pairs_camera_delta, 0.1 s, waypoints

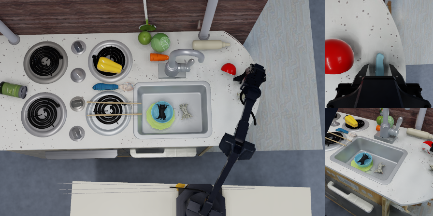R 281 -90 1346, 0 4 100, 100 3 0, 34. Camera 1321, -1 -19 -98

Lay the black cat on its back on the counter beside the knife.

position x=-10 y=-6 z=-30 rotation rx=-0.3 ry=+3.8 rz=-6.8 grip=+1
